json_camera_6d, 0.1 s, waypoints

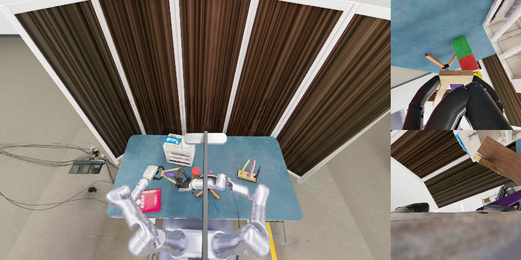R -118 278 1076, -51 -78 37, -50 62 61, 76, tips -19 84 131, -32 141 145, -31 74 86, -43 74 67, -58 71 57. L -236 314 1197, 84 28 47, 16 -94 29, 41, tips 22 92 122, 45 123 143, 34 77 77, 47 83 63, 62 81 51. Camera 1289, 0 -62 -79
{"right": {"position": [-0.118, 0.278, 1.076], "rotation": [0.700, -0.129, 0.702, -0.498, 0.617, 0.610], "gripper": 0.076, "thumb": [-0.019, 0.084, 0.131], "index": [-0.032, 0.141, 0.145], "middle": [-0.031, 0.074, 0.086], "ring": [-0.043, 0.074, 0.067], "little": [-0.058, 0.071, 0.057]}, "left": {"position": [-0.236, 0.314, 1.197], "rotation": [-0.524, 0.172, 0.834, 0.156, -0.944, 0.292], "gripper": 0.041, "thumb": [0.022, 0.092, 0.122], "index": [0.045, 0.123, 0.143], "middle": [0.034, 0.077, 0.077], "ring": [0.047, 0.083, 0.063], "little": [0.062, 0.081, 0.051]}}

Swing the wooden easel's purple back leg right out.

{"right": {"position": [-0.150, 0.267, 1.055], "rotation": [0.696, -0.150, 0.702, -0.485, 0.623, 0.614], "gripper": 0.073, "thumb": [-0.019, 0.083, 0.132], "index": [-0.032, 0.141, 0.145], "middle": [-0.031, 0.074, 0.086], "ring": [-0.043, 0.074, 0.067], "little": [-0.058, 0.071, 0.057]}, "left": {"position": [-0.237, 0.314, 1.197], "rotation": [-0.523, 0.171, 0.835, 0.157, -0.944, 0.291], "gripper": 0.000, "thumb": [0.022, 0.092, 0.122], "index": [0.045, 0.122, 0.143], "middle": [0.034, 0.077, 0.077], "ring": [0.047, 0.083, 0.063], "little": [0.062, 0.081, 0.051]}}
